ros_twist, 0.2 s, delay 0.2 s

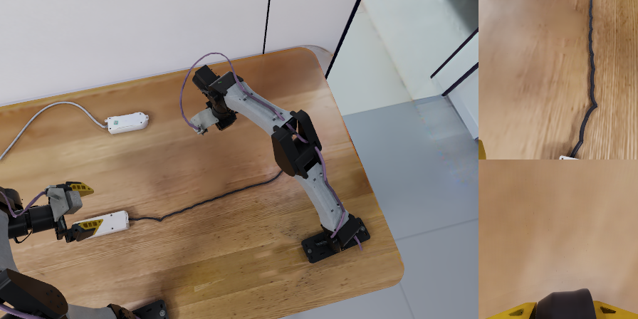R 485 -121 61, 19 6 -98, 95 23 20, 24. L 295 276 199, 7 -83 -55, -100 -8 0, 80. Camera 8 -5 942, 34 -13 -93, -36 -93 0

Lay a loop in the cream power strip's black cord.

right_twist: {linear: {x: -0.142, y: 0.222, z: 0.009}, angular: {x: -0.05, y: 0.01, z: 1.00}}
right_gripper: {position: 0.000}
left_twist: {linear: {x: -0.002, y: 0.000, z: 0.000}, angular: {x: -0.01, y: 0.02, z: 0.02}}
left_gripper: {position: 0.080}
